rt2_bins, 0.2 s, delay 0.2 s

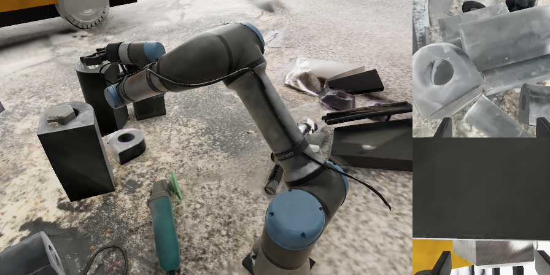R 909 -369 324, 89 42 -19, -43 90 0, 87. L 368 455 415, 44 0 -90, 2 -100 1, 88. Camera -113 -16 713, 57 -54 -63, -69 -72 0

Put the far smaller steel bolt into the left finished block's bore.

0 122 125 130 127 129 128 1 128 128 128 128 128 128 0
